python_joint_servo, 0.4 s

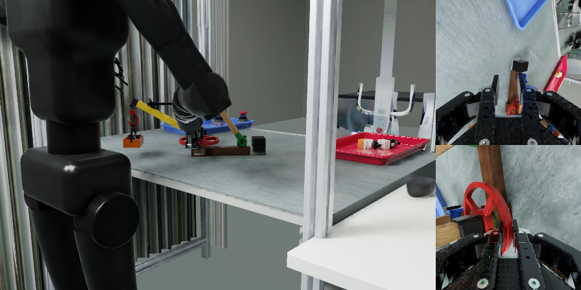R joints -23 -19 60 -99 -53 39 -33, 373 -19 46, 58 40 -71, -58 -41 -70, 14. L joints -31 81 -57 -94 67 11 -22, 395 401 212, 62 -42 -66, 54 -39 75, 28. Camera -503 -952 289, 71 68 -19, 69 -72 -1
right.servo_j([-0.399, -0.331, 1.051, -1.736, -0.927, 0.679, -0.576])
right.gripper.move(0.014)
left.servo_j([-0.540, 1.413, -0.993, -1.647, 1.168, 0.198, -0.391])
left.gripper.move(0.028)

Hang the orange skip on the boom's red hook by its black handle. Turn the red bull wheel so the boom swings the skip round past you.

right.servo_j([-0.276, -0.146, 0.964, -1.720, -0.934, 0.668, -0.887])
right.gripper.move(0.008)
